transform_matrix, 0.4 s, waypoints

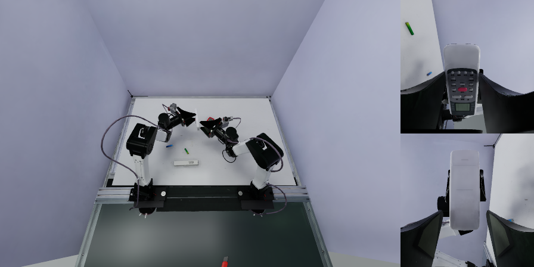R 361 -4 180, 72 69 5, 9 -2 -100, 66. L 422 47 183, 53 -84 7, -9 3 100, 50. Camera -171 21 957, 52 -1 -85, -1 -100 1
right matrix: 0.683 0.095 0.724 0.361 -0.726 -0.021 0.687 -0.004 0.080 -0.995 0.054 0.180; gripper: 0.066
left matrix: 0.842 -0.088 0.532 0.422 0.536 0.027 -0.844 0.047 0.060 0.996 0.070 0.183; gripper: 0.050

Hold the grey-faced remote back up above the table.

right matrix: 0.670 0.095 0.737 0.362 -0.738 -0.029 0.674 0.009 0.086 -0.995 0.051 0.180
left matrix: 0.842 -0.084 0.532 0.423 0.536 0.026 -0.844 0.047 0.057 0.996 0.066 0.182; gripper: 0.009
